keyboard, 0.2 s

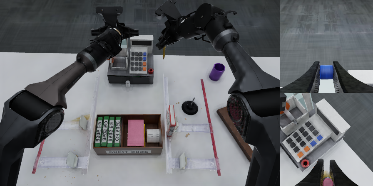R 83 475 530, -39 81 44, 66 -9 74, 7. L -84 484 601, 2 45 89, 100 -1 -2, 16. Camera 692, 0 84 54, 100 0 0

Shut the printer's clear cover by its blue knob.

R> a12 f1 s4 k1 q2 j1 x7 L> x4
